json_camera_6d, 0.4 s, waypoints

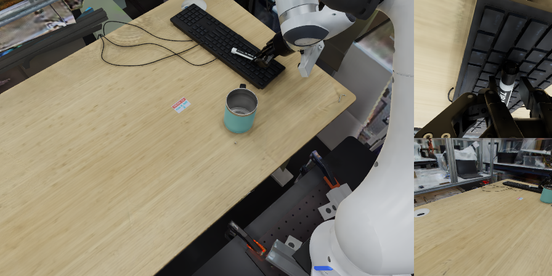R 167 -263 1035, -49 13 86, -49 77 -40, 32. Camera 842, 0 -46 -89
{"arm": {"position": [0.167, -0.263, 1.035], "rotation": [0.719, 0.619, 0.315, -0.493, 0.774, -0.398], "gripper": 0.032}}

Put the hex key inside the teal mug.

{"arm": {"position": [0.181, -0.273, 0.999], "rotation": [0.709, 0.662, 0.243, -0.556, 0.737, -0.384], "gripper": 0.032}}
